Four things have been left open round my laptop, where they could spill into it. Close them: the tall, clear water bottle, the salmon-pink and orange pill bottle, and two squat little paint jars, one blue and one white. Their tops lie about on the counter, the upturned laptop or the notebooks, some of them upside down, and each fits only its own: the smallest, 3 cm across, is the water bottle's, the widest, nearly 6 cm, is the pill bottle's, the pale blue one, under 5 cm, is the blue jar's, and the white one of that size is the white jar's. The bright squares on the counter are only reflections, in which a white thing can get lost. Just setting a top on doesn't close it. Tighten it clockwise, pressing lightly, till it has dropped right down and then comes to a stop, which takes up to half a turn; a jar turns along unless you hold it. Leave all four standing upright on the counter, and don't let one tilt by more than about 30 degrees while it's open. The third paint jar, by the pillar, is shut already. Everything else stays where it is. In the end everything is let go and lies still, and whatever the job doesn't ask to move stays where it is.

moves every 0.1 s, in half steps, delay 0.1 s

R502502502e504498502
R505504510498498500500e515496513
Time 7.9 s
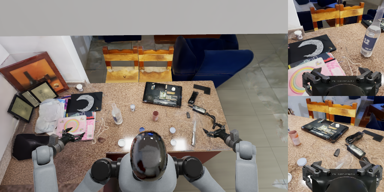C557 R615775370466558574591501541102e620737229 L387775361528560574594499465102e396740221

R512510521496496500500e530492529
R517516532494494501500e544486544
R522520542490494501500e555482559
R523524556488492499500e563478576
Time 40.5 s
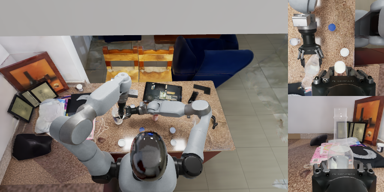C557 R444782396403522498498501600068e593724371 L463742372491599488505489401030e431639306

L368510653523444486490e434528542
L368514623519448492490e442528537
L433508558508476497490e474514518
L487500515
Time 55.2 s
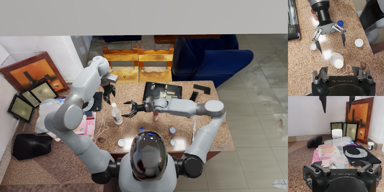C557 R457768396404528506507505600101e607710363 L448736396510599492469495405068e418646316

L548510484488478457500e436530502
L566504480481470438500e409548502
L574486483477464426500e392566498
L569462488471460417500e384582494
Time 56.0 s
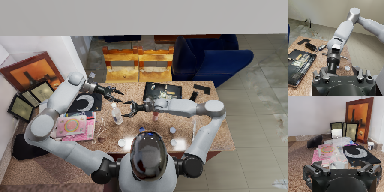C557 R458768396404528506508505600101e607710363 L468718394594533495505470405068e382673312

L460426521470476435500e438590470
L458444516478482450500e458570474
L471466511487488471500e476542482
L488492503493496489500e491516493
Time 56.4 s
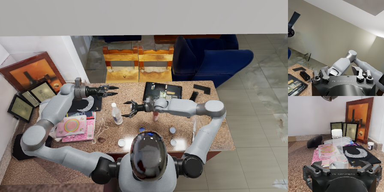C557 R458768396404528506507505600101e607710363 L460706398600497506504453412068e372688307

hold
hold
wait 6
R528528484497498486500e509476491
R597590448490496455500e523426466
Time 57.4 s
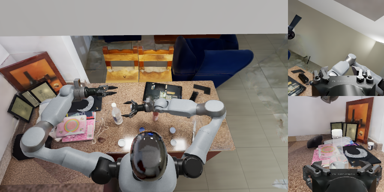C557 R459770395405532505507506600101e608706361 L460705398600496506504453412068e371689307

R661622424484498434500e535392443
R649592433485500444500e531410445
R571536466492500475500e515458471
R515504491
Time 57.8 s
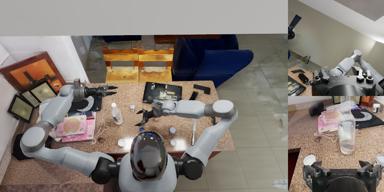C557 R484788383422562500509512599101e612693354 L460705398600496506504453412068e371689307

hold
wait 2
R513512487501498492500e498490496
R556544457500494474500e493462485
R615578422502490450500e489428469
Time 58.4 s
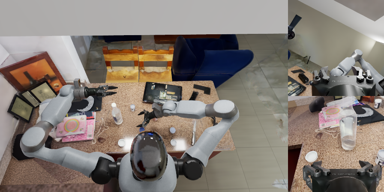C557 R489792380427568498509512599101e612688351 L460706398600496506504453412068e371689307

R678594400504488430500e482402450
R722580393505490420500e478390434
R746552398507494420500e477390420
R733522408506498428500e479404416
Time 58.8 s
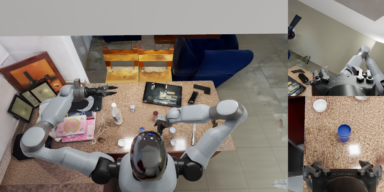C557 R532808361472596498507504600101e609671341 L460706398600496506504453412068e371689307

R690500423505502442500e483428426
R619492450503500464500e488456451
R548496478501500486500e494482479
R510500497
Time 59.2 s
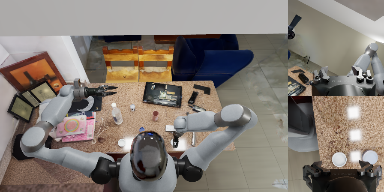C557 R558808350500600500509500600101e607660330 L460706398600496506504453412068e371689307

hold
hold
hold
R502512502500498500468
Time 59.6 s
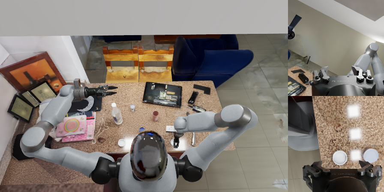C557 R558808350500600500509500600101e606659330 L460706398600496506504453412068e371689307

R502524500500498500468
R504530500500500500476e453492536
R504530500500500500493e438484539
R510530501
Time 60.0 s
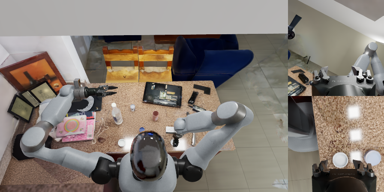C557 R558813350499600501508499600069e602660335 L460706398600496506504453412068e371689307

R506532499
R502522498e459498528
R502510500498500500460e458488516
R506502505500500498460
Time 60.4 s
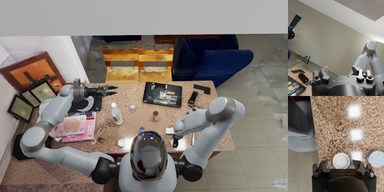C557 R559817349500600500508500600059e596660340 L460706398600496506504453412068e371689307

R501500506500500500460
R502500502500500500460
R502500502500500500460
R500500502502500500460
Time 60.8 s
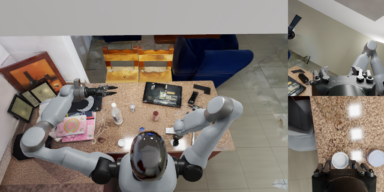C557 R559817350499600500508500600046e594657338 L460706398600496506504453412068e371689307

R500464502
R500428502
R472410520503488510490e491436401
R443412533506476521490e504454406
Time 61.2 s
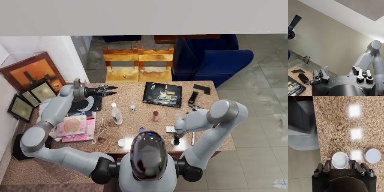C557 R556806350496600499505501600046e594652330 L460706398600496506504453412068e371689307

R465446531507482513490
R488480517504496504490
hold
hold
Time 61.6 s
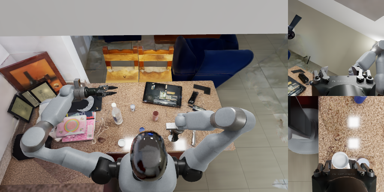C557 R552799353491600501497498600046e595648321 L460706398600496506504453412068e371689307

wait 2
R477496510503496508490e514508501
R417484529510482527490e539524510
R347460549518468548490e571548518
R302420562526462565490e595570521
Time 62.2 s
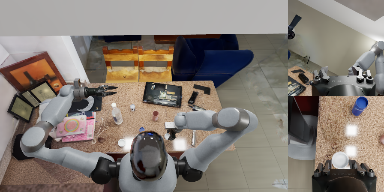C557 R536796358473596505486491599046e603653322 L460706398600496506504453412068e371689307

R289374567534460573490e605586515
R309336565537462576490e602594507
R352322557538470570490e589592498
R408342546533480555490e569578492
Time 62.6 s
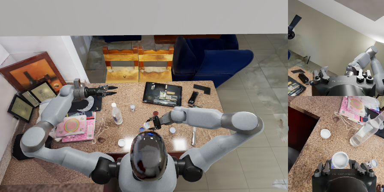C557 R498766370427567513474456586046e620668324 L460706398600496506504453412068e371689307

R451394528521490534490e543552492
R483456515509498513490e516522497
R496490504
hold
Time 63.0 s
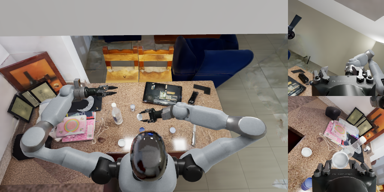C557 R492752374418555515478445581046e627676323 L460706398600496506504453412068e371689307

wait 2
R491490507502496502490e497504508
R469464527507490511490e491510529
R443430551514482521490e483518553
R424400565519476530490e475530574
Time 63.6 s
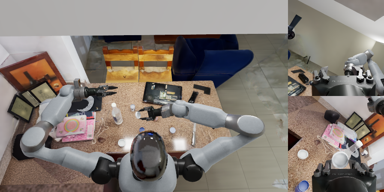C557 R486745378413547512477439576046e625679329 L460706398600496506504453412068e371689307

R415376573523474536490e470546588
R417364573522474542490e468558591
R432364568520476544490e466566585
R452380562517480540490e467568573
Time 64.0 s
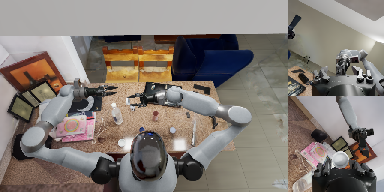C557 R470718391402520499484422561046e620688344 L460706398600496506504453412068e371689307

R473406552513486533490e475558556
R489442537508492521490e483540535
R496478518503498508490e493518515
R498496504
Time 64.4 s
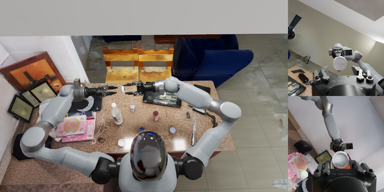C557 R467705399400504494493416555046e616696352 L460706398600496506504453412068e371689307

R496502498
R496502496
R496500496
hold
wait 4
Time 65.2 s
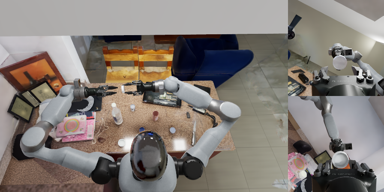C557 R467705398400504493493416554046e616697352 L460706398600496506504453412068e372688307

hold
L522496502e503494506
L562492506e511484515
L576492501e512482519
L545496494e507490511
L512500497
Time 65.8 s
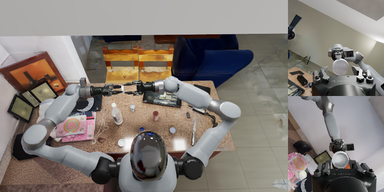C557 R467705398400504493493416554046e616697352 L470704398600496506504453412068e373686309

hold
hold
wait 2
L500500500502500500460
L500500500502500500460
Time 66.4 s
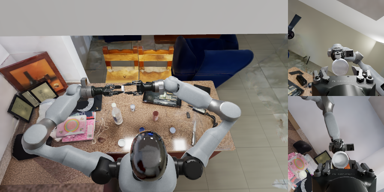C557 R467705398400504493493416554046e616697352 L471704398600496506504453412058e373686309

L500500500500500500460
L500500500500500500460
L500500500500500500460
L500500500500500500460
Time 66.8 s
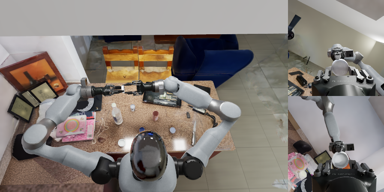C557 R467705398400504493493416554046e616697352 L471704398600496506503453412046e373686309

hold
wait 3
R500500500500500500529
R500500500500500500529
R500500500500500500526
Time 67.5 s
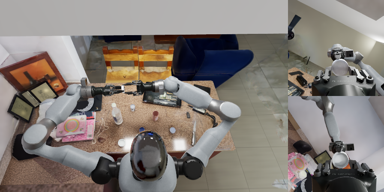C557 R467705398400504493493416554066e616697352 L471704398600496506504453412046e373686309

R500500500500500500509
hold
hold
hold
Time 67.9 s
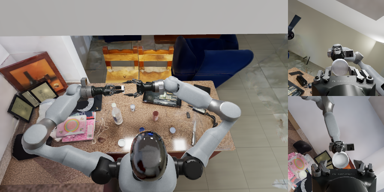C557 R467705398400504493493416554074e617696351 L471704398600496506504453412046e373686309

hold
R530468503
R560434505
R549440512
R521476510e511506491
R504502502e504510500
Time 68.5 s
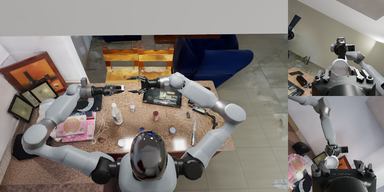C557 R474696398400504493493416554074e620695348 L471704398600496506504453412046e373686309

R504502502
R504502502
R504504502
R502502502
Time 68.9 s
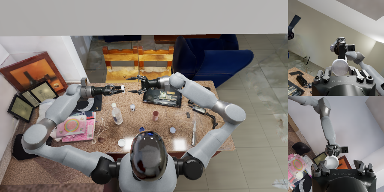C557 R474696399400504493493416554074e620697349 L471704398600496506504453412046e373686309

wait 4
R512546543480510496500e500510504
R536638614447526489500e497524512
R548674631437532486500e497530516
R530608573467518491500e497518510
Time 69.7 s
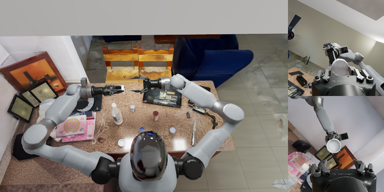C557 R480718415401510505498436576074e620699350 L471704398600496506504453412046e373686309

R507522515494504499500
R498494500
R498496500
R498496500
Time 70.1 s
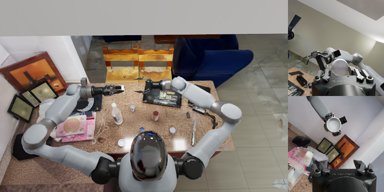C557 R481721417401510507499438578074e618702352 L471704398600496506504453412046e373686309

R498496500
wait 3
R495544516486504495500e489504511
R490662545455514482500e464520539
R493808558423524465500e436544567
R499734532446516473500e454536548
R512750505444516471500e446544547
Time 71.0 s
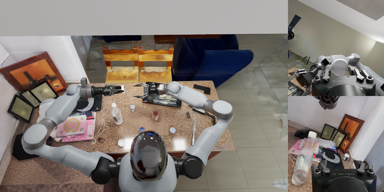C557 R479762424405530510501470595074e611706359 L471704398600496506504453412046e373686309

R523774494437520464500e435550550
R522720476455510470500e453542536
R518614482477506484500e474524518
R508540503490504495500e489508507
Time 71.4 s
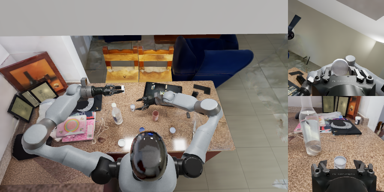C557 R482798423413548507508498600074e603713366 L471704398600496506504453412046e373686309

R505528494494502495500
R502504500
hold
hold
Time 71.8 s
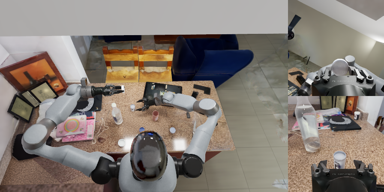C557 R483802423414550507508500600074e600714367 L471704398600496506504453412046e373686309

hold
R486530503e483520511
R451580506e447554529
R440596503e437568532
R464560497e462542517
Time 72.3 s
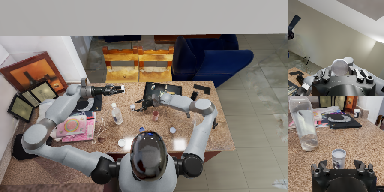C557 R475813423414550506508501600074e596719370 L471704398600496506504453412046e373686309

R493514505
R501498508
hold
hold
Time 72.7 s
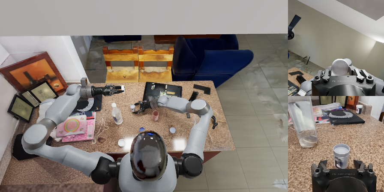C557 R474815423414550507508501600074e593723371 L471704398600496506504453412046e373686309

hold
hold
hold
R500500500500500500460
R500500500500500500460
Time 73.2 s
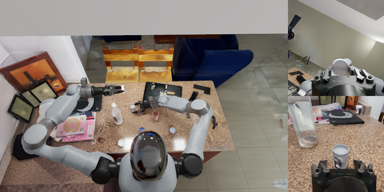C557 R474815423414550507508501600065e593723371 L471704398600496506504453412046e373686309

R500500500500500500460
R500500500500500500460
R500500500500500500461
R500500500500500500461
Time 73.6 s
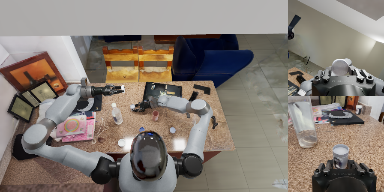C557 R474815423414550507508501600039e593723371 L471704398600496506504453412046e374686310

R500500500500500500461
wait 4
L504512504497500506490e504494504
L517544514494500520490e516480520
L534590529491500537490e534460541
L541632538485502555490e555446563
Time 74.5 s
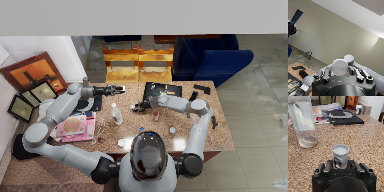C557 R474815423414550507508501600039e593723371 L474713401599510506510451414046e378682314

L538664542484504569490e573438579
L528682543487506579490e592440591
L513696539490508585490e610446598
L497692538496512588490e623458601
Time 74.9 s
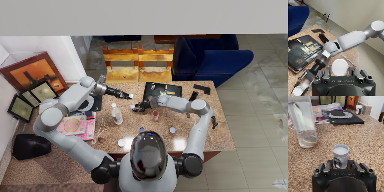C557 R474815423414550507508501600039e593723371 L479751408579561499534454418046e395671330

L483680537500516586490e634474598
L478656540507520583490e638490591
L476630542509522575490e634502578
L486600541512524563490e623512563
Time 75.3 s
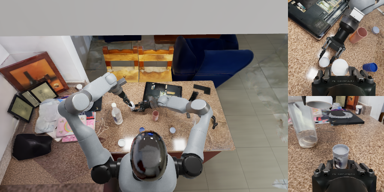C557 R474815423414550507508501600039e593723371 L474785416529595494543481412046e421667348

L490574539513522551490e604516548
L499550530511516537490e579516533
L502526520506510523490e549512518
L503510510503504508490e519506508
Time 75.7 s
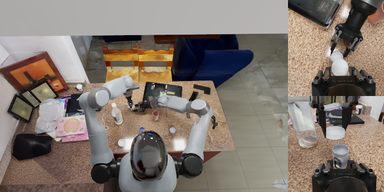C557 R474815423414550507508501600039e593723371 L472797421500600499535499406046e437669356

L505500507
L504500502
hold
hold
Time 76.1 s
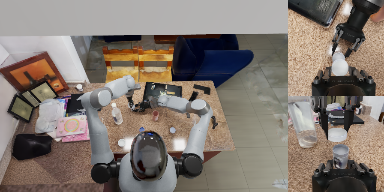C557 R474815423414550507508501600039e593723371 L472797422499600499534500406046e440670357

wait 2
L510510505e507508507
L523532512e518524520
L527540514e520532524
L515522507e511520515
L503502506
